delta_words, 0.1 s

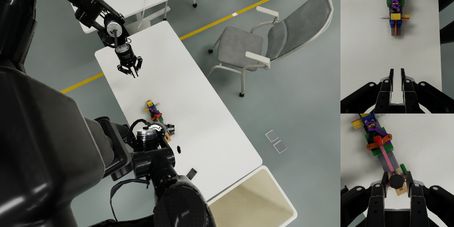R -43 652 94, 8 95 30, 99 -10 5, 31. L -192 674 381, 13 95 -28, -90 -1 -45, 16. Camera 846, 0 97 23, 100 0 0

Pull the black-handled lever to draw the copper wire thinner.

R left 1 tipnear 1 close 27 L right 0 tipaway 0 open 1
